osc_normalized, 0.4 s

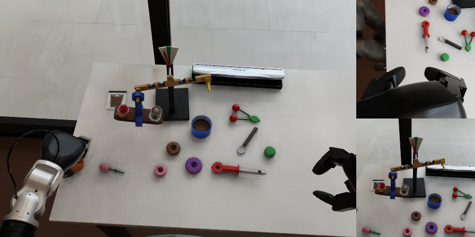R 197 -272 127, 16 55 -82, 98 -15 9, 33, tips -14 58 126, -14 98 124, -48 37 56. L 282 253 12, 0 0 -100, 90 -44 0, 32, tips 23 65 122, 26 105 128, 51 42 48. Camera 0 -6 709, 50 1 -86, 1 -100 -1

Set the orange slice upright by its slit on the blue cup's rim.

[0.015, 0.067, 0.011, 0.136, 0.008, 0.025, 0.37, 0.000, 0.000, 0.000, 0.000, 0.000, 0.000, 0.000, 0.000, 0.000, -0.003, -0.001, 0.059, 0.000, 0.000, 0.001, 1.00, 0.000, 0.000, 0.000, 0.000, 0.000, 0.000, 0.000, 0.000, 0.000]
